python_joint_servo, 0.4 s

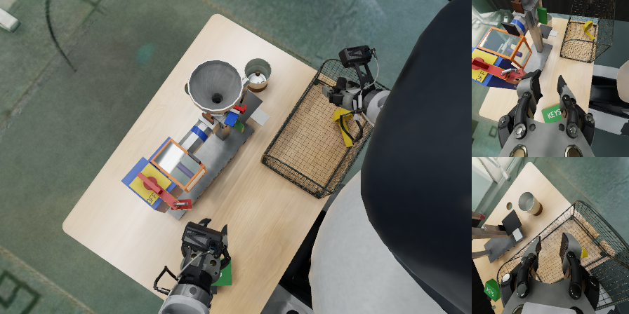R joints -115 -18 49 -128 35 34 -59, 214 -339 183, 66 -24 -71, -60 -73 -31, 37. L joints 47 -16 -7 -120 54 -14 2, 265 111 278, 24 -81 -54, -97 -26 -4, 29. Camera 220 101 1107, 11 -17 -98, -84 -54 0
right.servo_j([-2.002, -0.309, 0.847, -2.236, 0.619, 0.595, -1.031])
right.gripper.move(0.037)
left.servo_j([0.823, -0.288, -0.120, -2.087, 0.940, -0.252, 0.040])
left.gripper.move(0.029)

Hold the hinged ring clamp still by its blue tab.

right.servo_j([-2.008, -0.201, 0.868, -2.268, 0.606, 0.418, -0.929])
right.gripper.move(0.038)
left.servo_j([0.785, -0.430, -0.190, -2.092, 0.849, -0.274, -0.134])
left.gripper.move(0.030)
